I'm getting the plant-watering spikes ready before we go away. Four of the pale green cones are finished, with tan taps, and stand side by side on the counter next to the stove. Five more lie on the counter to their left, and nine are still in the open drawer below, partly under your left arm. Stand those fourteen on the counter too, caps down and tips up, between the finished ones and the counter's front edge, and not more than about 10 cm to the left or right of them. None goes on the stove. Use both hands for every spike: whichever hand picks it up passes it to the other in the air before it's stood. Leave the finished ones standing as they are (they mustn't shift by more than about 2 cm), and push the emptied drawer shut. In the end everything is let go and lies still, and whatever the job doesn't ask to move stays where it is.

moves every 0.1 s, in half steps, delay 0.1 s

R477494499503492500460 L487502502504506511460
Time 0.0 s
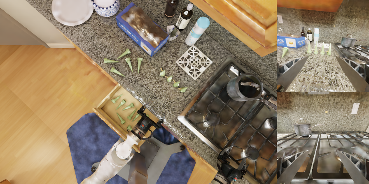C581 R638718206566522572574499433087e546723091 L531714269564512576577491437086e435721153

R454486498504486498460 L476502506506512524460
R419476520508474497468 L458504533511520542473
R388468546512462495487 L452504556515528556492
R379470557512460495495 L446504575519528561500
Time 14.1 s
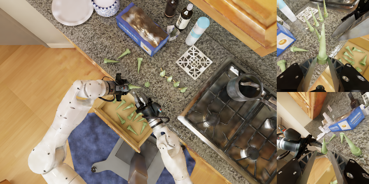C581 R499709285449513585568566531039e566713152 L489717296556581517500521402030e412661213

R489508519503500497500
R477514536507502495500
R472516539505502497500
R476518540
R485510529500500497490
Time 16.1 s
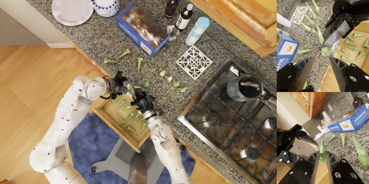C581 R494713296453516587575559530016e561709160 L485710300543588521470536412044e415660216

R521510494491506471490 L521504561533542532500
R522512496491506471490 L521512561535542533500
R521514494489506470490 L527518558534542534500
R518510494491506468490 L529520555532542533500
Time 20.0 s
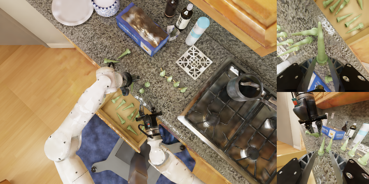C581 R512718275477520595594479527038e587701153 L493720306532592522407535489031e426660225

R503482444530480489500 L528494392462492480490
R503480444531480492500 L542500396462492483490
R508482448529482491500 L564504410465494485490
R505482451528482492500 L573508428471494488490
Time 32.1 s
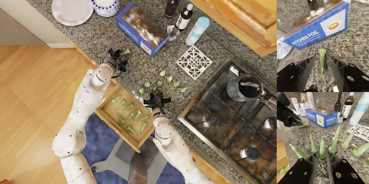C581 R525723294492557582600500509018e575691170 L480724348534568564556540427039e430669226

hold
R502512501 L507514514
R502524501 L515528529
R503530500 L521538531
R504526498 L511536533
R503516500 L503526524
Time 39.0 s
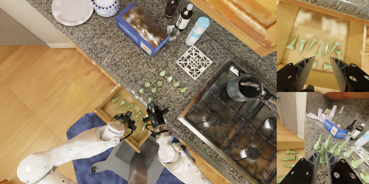C581 R518717278474541587587472539014e590694157 L488756249524595521585491448044e404659204

R497508537463540534490 L479586487501520517500
R497512524473528525490 L488562492501514511500
R502514513484516515490 L494540498500506506500
R506510505492508506490e499488510 L499518502
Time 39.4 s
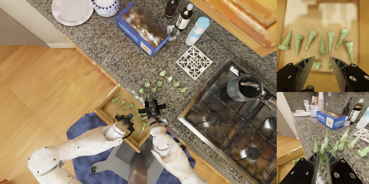C581 R516718284484556581598498521014e573700165 L485771248517596521579500438044e406667206

Re512486508 L498508499
R506498502
R504500501
R504500501
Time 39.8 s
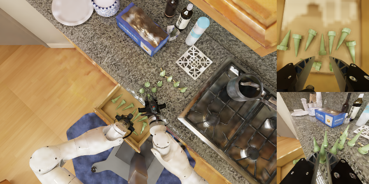C581 R516719284484557580598500519014e573698166 L485772248516596521578500438044e407668206

R504500501
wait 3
R502512501503498500490 L502522501
R502524501504498498490 L503544505
R502526501 L502552507
R497522500501498498490e518488500 L502550510
R500514500e520484501 L502534507
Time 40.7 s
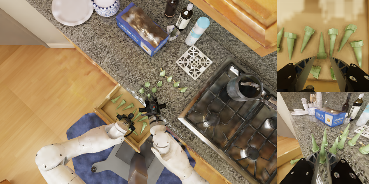C581 R517723285484556582598499520014e575699165 L486781249517596521578500437044e409673207

R501508498 L499520504
R498504499500500500526 L499508504500498500460
R498502499500500500526 L500504500500498500460
R498502499500500500519 L502500501500498500471
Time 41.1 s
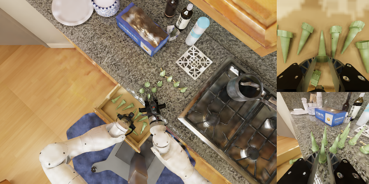C581 R517724285485555582598498520028e577697165 L486784249516597520578500438031e410676208

Re509492502 L500500500500500500471
R502492483498500511500e520498489 L504482498498508496471
R508480467496500520500 L507464498498516490490
R513472442490504539500 L523428501497530479490
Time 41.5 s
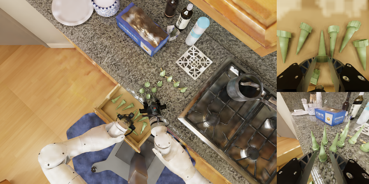C581 R518723282482556581598503520039e580697163 L486783249519596518576497435031e409674207

R511466423487504555500 L539404497494540471490
R515468415487504560500 L545396500494542471490
R512472413486504562500 L548400497494542471490
R509482410484504561500e534530403 L545402497495540472490
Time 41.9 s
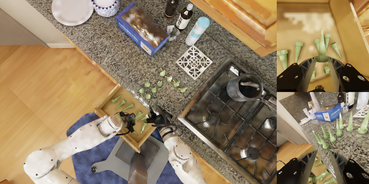C581 R522718267463553577590542514039e587705148 L495764246542591503551479416031e405663205

R508486409486506559500e528526395 L545402497495540472490
R503498408486506559500 L546400492495542469490
R499504406486504562500 L546400492495540469490
R498514414484504558500 L540406490495538472490
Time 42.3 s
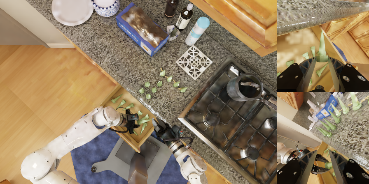C581 R524716248445540573562578504039e591711126 L504744242558579482516467407031e406661206

R496518422485504554500 L540410490495536472490
R493516447490504539500 L528436498496526480490
R495514469493502523500 L517458504499514489490
R493502486498500511500 L509478505501506493490
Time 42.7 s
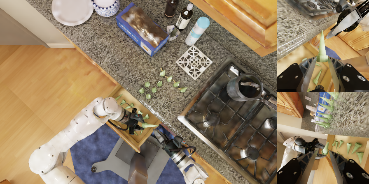C581 R523720234436526572534594495039e590713107 L511729239564568464488462408031e409666210

R498502496e491506495 L503492505
hold
hold
hold
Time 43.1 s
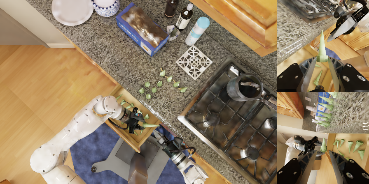C581 R523720233435525572531595495039e589713105 L512728240565567463486463408031e410667210

hold
R483506514
R471514528
R468516533
R473514535
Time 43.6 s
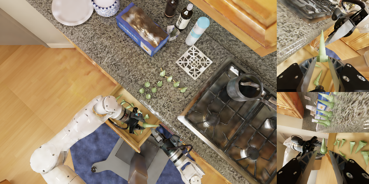C581 R519722237435525572531595495039e587715109 L512728240565567463486463408031e410667210

R481508525500498500491
R490506515500498500491
R496502507501500498466
R496500502500500500470
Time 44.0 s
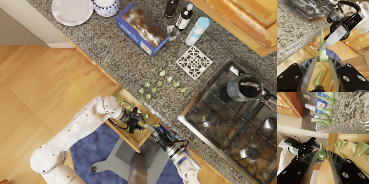C581 R516724241435525571531595495025e584717114 L512727240565567463486463408031e410667210

R499498502500500500483
R500498500500500500483
R500498500500500500483
hold
L501498498500500500515
L500498500500500500515
L487500502502492504512
